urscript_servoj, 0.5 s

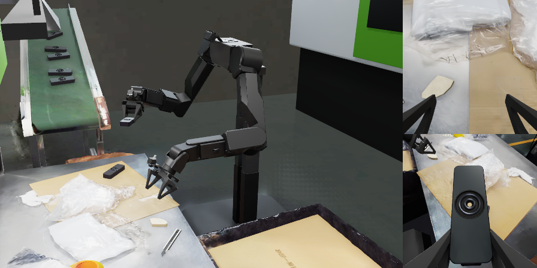R joints -29 11 16 -86 -37 46 63, 602 -30 237, 37 73 -57, 91 -42 6, 44. L joints 12 -36 -9 79 40 17 -45, 600 457 101, 66 17 -73, 29 -96 3, 90. Torso joints 66. Base. Camera 896 1883 860, -30 -89 -34, -95 32 0
servoj([-0.5093, 0.1927, 0.2832, -1.5063, -0.6524, 0.8056, 1.0948]) # right
rq_move(143) # right
servoj([0.2127, -0.6350, -0.1616, 1.3794, 0.6952, 0.3045, -0.7776]) # left
rq_move(25) # left
set_torso([0.066])
set_base([0.000, 0.000, 0.0000])

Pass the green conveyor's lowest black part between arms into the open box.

servoj([-0.6706, 0.0823, 0.5275, -1.0865, -0.4906, 1.1274, 0.8810]) # right
rq_move(255) # right
servoj([0.1845, -0.7922, -0.2488, 1.4206, 0.8196, -0.2150, -0.7074]) # left
rq_move(37) # left
set_base([0.000, 0.000, 0.0003])
